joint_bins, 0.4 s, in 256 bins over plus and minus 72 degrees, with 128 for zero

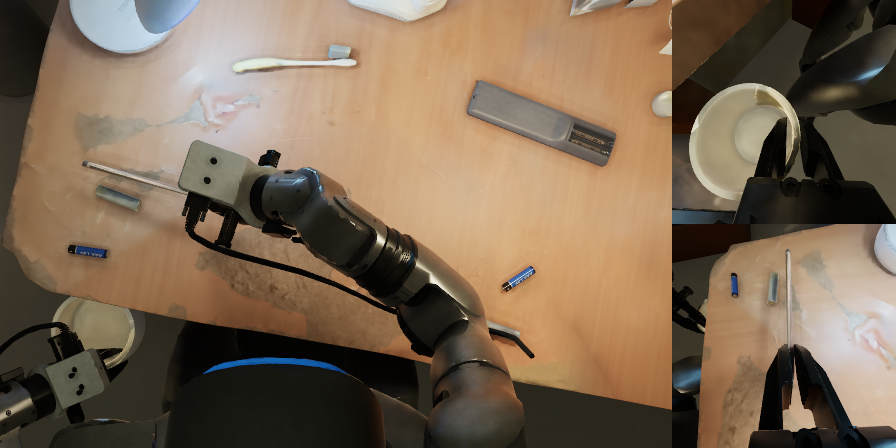R joints -44 -7 40 -8 11 68 32, 226 87 46, 9 66 -74, 95 -28 -14, 6. L joints 23 25 30 32 18 -52 -69, 34 211 -70, 27 -63 -73, -92 -39 0, 12. Camera 151 3 852, 5 -7 -100, -1 -100 7

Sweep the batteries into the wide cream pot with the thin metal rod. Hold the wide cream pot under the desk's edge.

128 128 128 128 128 128 128 0 126 129 127 122 127 133 125 0
